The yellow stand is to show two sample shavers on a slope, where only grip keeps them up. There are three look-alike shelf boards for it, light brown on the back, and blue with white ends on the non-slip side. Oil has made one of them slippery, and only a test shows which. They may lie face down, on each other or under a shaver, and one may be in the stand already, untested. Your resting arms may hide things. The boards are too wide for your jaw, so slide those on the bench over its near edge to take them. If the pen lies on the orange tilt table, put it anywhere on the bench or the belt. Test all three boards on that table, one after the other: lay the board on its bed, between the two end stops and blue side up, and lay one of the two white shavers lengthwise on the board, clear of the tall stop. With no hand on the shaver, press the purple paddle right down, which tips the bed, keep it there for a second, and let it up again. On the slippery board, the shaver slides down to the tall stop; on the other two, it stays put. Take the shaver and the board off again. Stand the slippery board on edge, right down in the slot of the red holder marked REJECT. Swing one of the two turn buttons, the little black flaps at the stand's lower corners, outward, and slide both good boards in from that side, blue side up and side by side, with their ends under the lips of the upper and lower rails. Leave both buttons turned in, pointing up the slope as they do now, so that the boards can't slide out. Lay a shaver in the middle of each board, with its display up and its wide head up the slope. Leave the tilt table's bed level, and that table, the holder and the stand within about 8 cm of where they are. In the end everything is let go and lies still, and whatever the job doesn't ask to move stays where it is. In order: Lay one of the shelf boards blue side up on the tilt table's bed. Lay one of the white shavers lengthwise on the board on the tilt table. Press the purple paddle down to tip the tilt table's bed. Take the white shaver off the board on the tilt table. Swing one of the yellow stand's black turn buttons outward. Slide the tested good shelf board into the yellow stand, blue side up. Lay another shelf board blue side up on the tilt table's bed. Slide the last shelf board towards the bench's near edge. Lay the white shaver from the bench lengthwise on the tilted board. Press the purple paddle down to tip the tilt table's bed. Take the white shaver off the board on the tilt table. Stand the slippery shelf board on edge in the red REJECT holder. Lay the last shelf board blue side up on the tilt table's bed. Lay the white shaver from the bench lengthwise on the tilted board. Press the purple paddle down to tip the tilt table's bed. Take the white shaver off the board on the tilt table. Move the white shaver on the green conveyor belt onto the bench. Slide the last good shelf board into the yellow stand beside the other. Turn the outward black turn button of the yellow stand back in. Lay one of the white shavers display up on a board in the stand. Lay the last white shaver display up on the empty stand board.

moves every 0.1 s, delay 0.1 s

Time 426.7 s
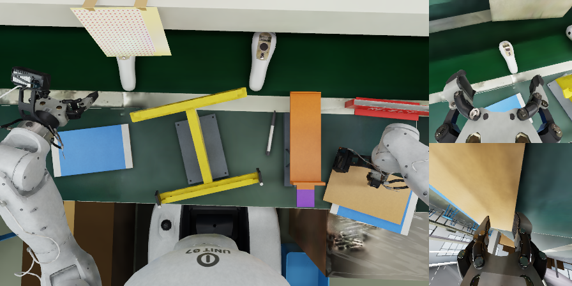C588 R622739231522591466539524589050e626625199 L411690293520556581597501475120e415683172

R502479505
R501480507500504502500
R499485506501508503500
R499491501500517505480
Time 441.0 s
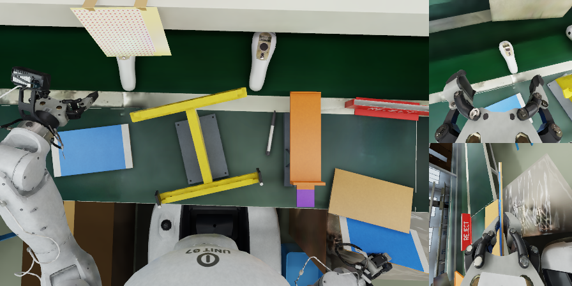C588 R622719176585549519478567429007e563633106 L411690293520556581597501475120e415683172

R498502486
R498501488
R499501492
R499501494
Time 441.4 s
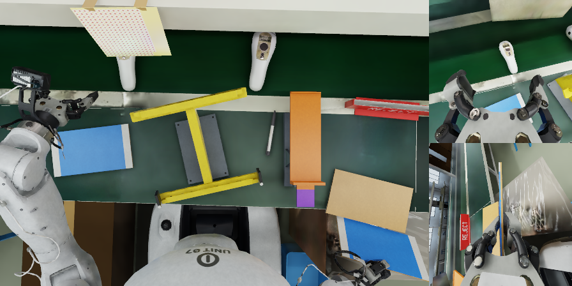C588 R621719172585549519478566428007e562629105 L411690293520556581597501475120e415683172

R499501493
R499501491501500500494
R499501490
R499501492
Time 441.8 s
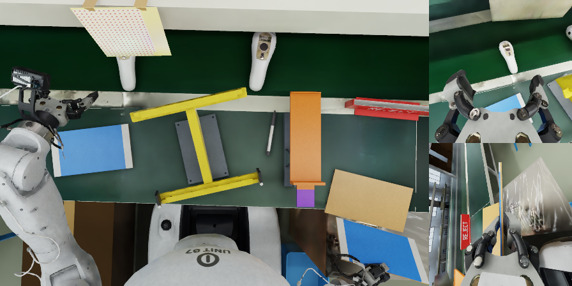C588 R621719170585549520478567429007e562628105 L411690293520556581597501475120e415683172

R500501496
hold
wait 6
R500491500506500498494
R500482501513500496494
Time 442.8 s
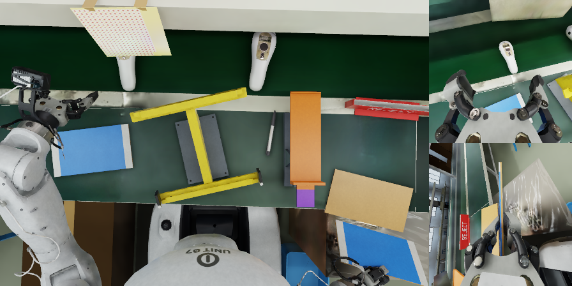C588 R621719169585548521479569431007e562626104 L411690293520556581597501475120e415683172

R498481506515499498494
R496483512516498500494
R491481529520493502494
R486482541523488504494
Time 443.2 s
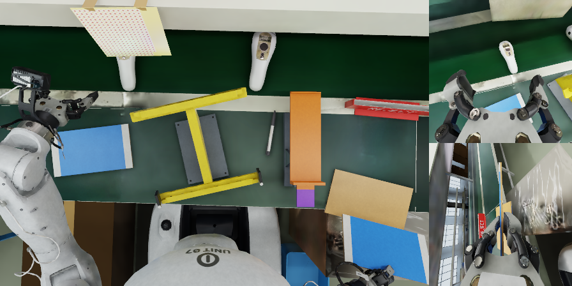C588 R620711174586539534482584449007e562622104 L411690293520556581597501475120e415683172

R484483554523480504494
R484484561522474504494
R486486568519471504494
R487487571517469503494
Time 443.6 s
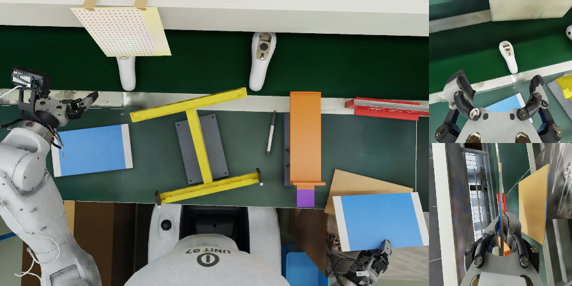C588 R613704197568527568487596474007e572622106 L411690293520556581597501475120e415683172

R487489574516468503494
R487492573514467503494e559523531
R482494571512466501494e554525537
R481496567511466499494
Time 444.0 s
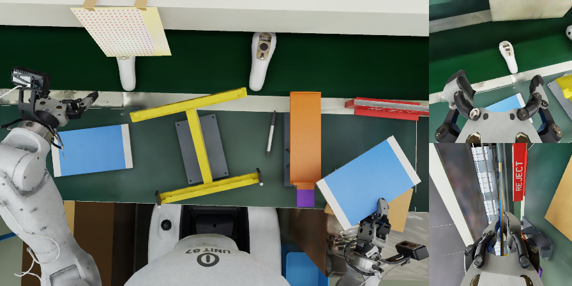C588 R607701226528513595490599490006e596630116 L411690293520556581597501475120e415683172

R475501563509465498494
R470505559508465497494e538529553
R465509551506465496494e525531550
R466511547505467495494
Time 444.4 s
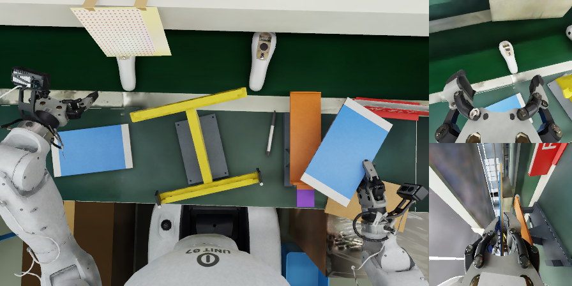C588 R594702249478501598494600498006e615639136 L411690293520556581597501475120e415683172

R469512539502471496494
R472512531500475497494e504527540
R479510522500481498494e495528523
R486504519501488499494
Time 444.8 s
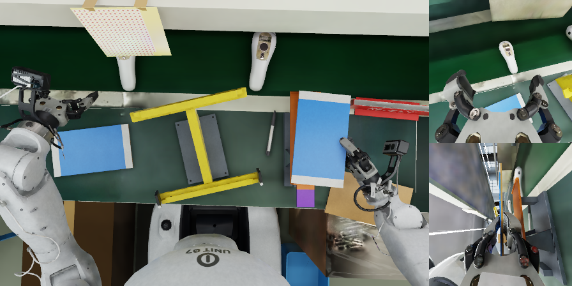C588 R581708262441502581500600498006e620649154 L411690293520556581597501475120e415683172

R493501511501494500494
R498499504
hold
hold
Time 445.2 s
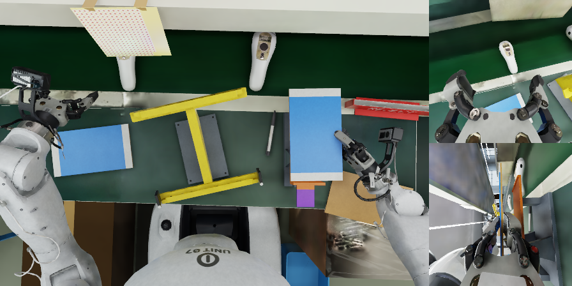C588 R579708265435501576500600499006e619654159 L411690293520556581597501475120e415683172

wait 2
R500509499500501500494
R501517499500502501494
R501522497
R501521497
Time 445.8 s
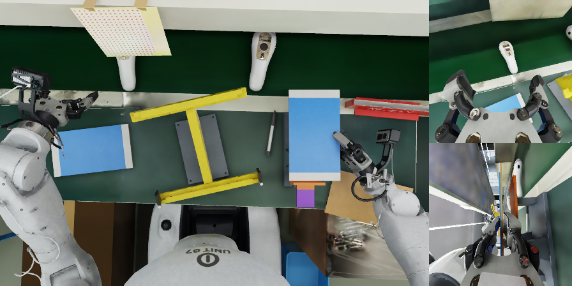C588 R579713265436501577499600499006e617658159 L411690293520556581597501475120e415683172

R500518498e485520497
R500515499e484519496
R501508500500501500519
R501503500500500499519
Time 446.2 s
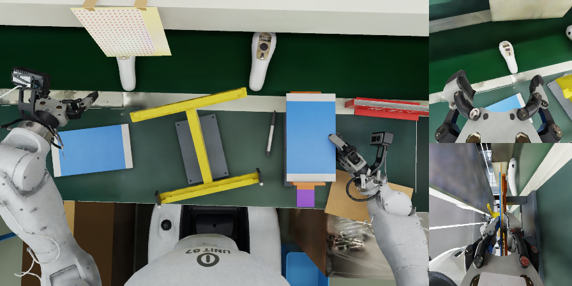C588 R579719264436500577499600499008e612664158 L411690293520556581597501475120e415683172

R501500501500500499515
hold
hold
hold
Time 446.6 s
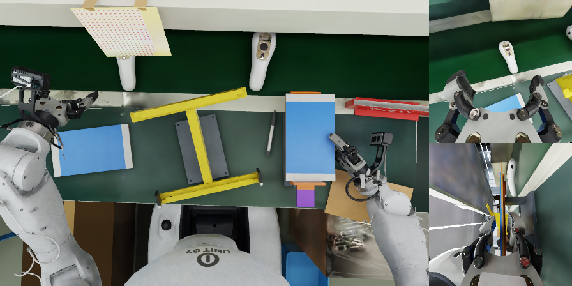C588 R579720264436501577500600499024e612664158 L411690293520556581597501475120e415683172

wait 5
R509500489
R518500478
R521502475
R519502478e495498485
R514500488499500497500e494501486
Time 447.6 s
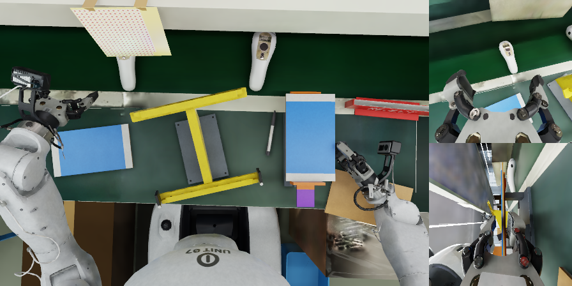C588 R585719257436501576500600499024e613662155 L411690293520556581597501475120e415683172

R511497496500501496500
R504488513502500490500
R499483526502499484500
R494472544501496476540
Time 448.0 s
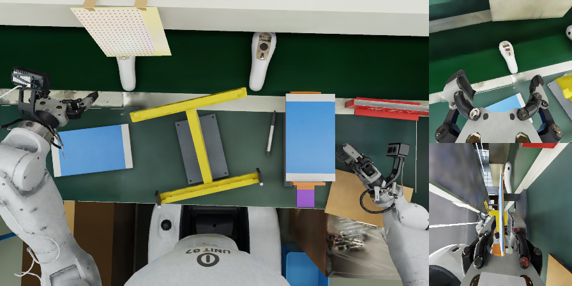C588 R588718258437508577511599499024e614659153 L411690293520556581597501475120e415683172

R490469554499495470540e521477519
R485468558498494470540e520478530
R481471557496494473540
R475479551495493476532
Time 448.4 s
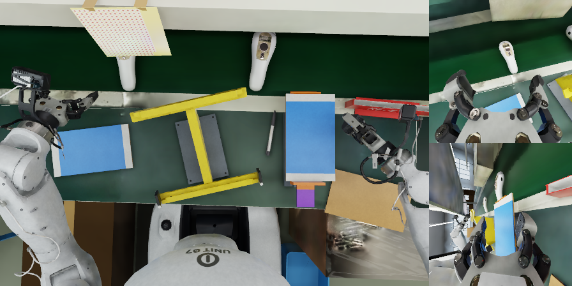C588 R586709279442538572550586495075e621651162 L411690293520556581597501475120e415683172

R472484546495493479518
R467491542494493482505
R461492543495492485500
R450500543496492487500
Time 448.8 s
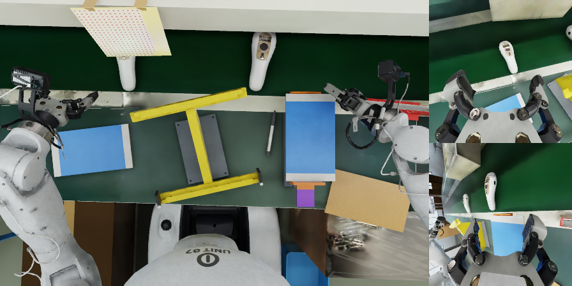C588 R576707295451563561575566492099e622651181 L411690293520556581597501475120e415683172

R445505543497492487500
R441513541495494485500
R443516541495497482500e448519564
R447516540495501481500e443511561
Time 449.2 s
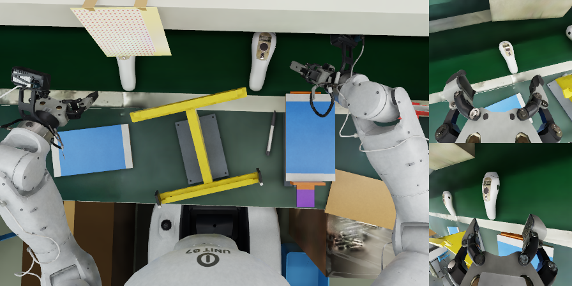C588 R558713311464578552589545493099e608661205 L411690293520556581597501475120e415683172

R451517538494504482500
R460517532494503485500
R466517526494503488500
R477516518494503491500
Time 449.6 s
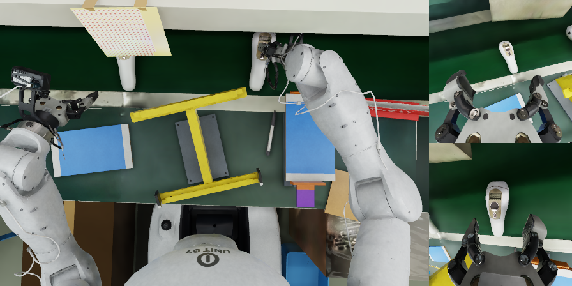C588 R541721325487588546596522485099e587662226 L411690293520556581597501475120e415683172

R480514512495501494500
R490507506497501497500
R495502501
hold
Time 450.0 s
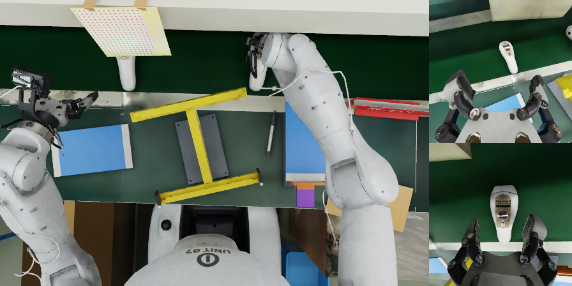C588 R536725329494591541597514482099e574659234 L411690293520556581597501475120e415683172

hold
hold
R499512501
R499523503
R498531502
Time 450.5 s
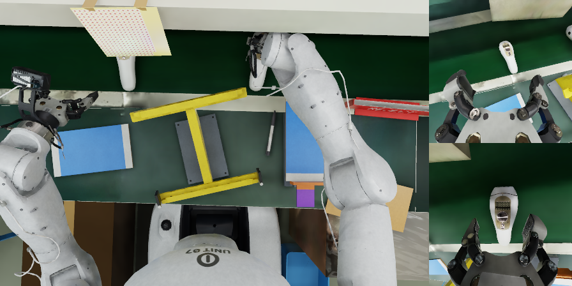C588 R536728330495591541597514482099e573659234 L411690293520556581597501475120e415683172

R498533501
R498528501
R498523500
R498512500499500501460
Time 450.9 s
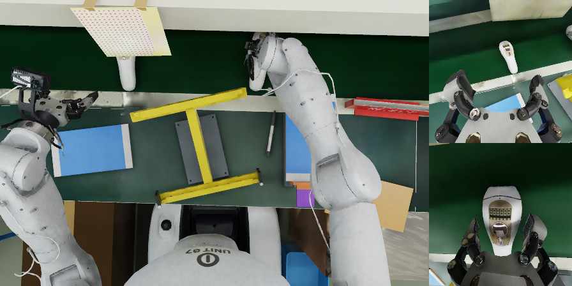C588 R536739331495591541597513482099e567661235 L411690293520556581597501475120e415683172

R499504500499500501460
R499500501500500500460
R498499501500500500460
R498499500500500500460
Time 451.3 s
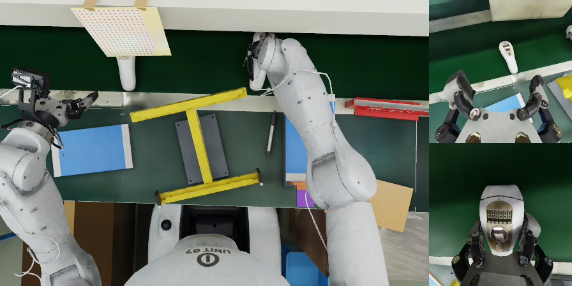C588 R536742331495592540597514482079e565661235 L411690293520556581597501475120e415683172

R499499500501500500460
hold
hold
hold
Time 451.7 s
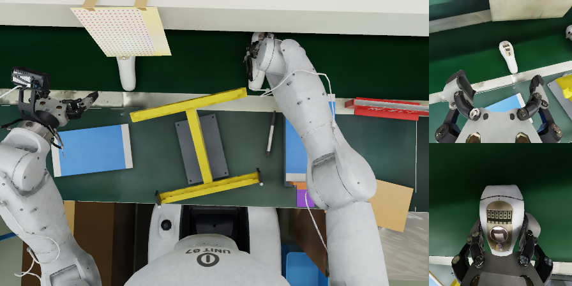C588 R535741331494591540597514482079e565661235 L411690293520556581597501475120e415683172

hold
R501488501
R500475501
R500470499500500501490
R501472497
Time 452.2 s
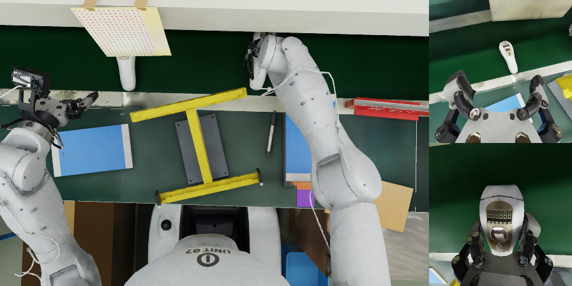C588 R535736331495592540597514481079e569661234 L411690293520556581597501475120e415683172

R508473487499504503490
R512470478499507505490
R518466466499508507490e541515473
R522462457499509508490e544515466
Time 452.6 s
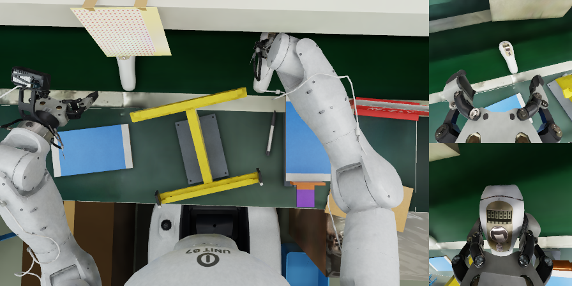C588 R540724324494592539595518474079e580661230 L411690293520556581597501475120e415683172

R524465453502505509490
R526468452505500507490
R528478448507493504490
R528483446509487502490
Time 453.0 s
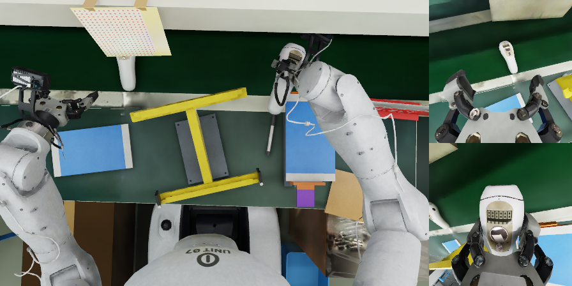C588 R549710305485589543591529471079e599665213 L411690293520556581597501475120e415683172

R529493445506485497490e536498438
R528498445503485493490e530491444
R522502451499488492490
R520505458496491490490
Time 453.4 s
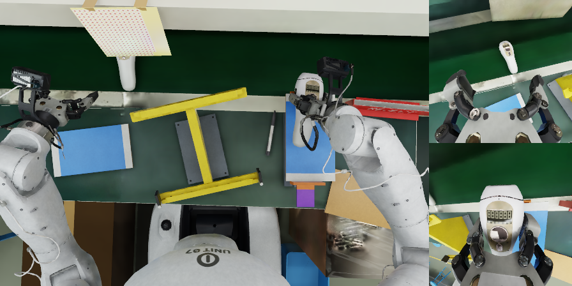C588 R560707285481587546596526492079e614663192 L411690293520556581597501475120e415683172

R514507469495493491490
R510507478495494493490
R505504488497497496490
R501501495
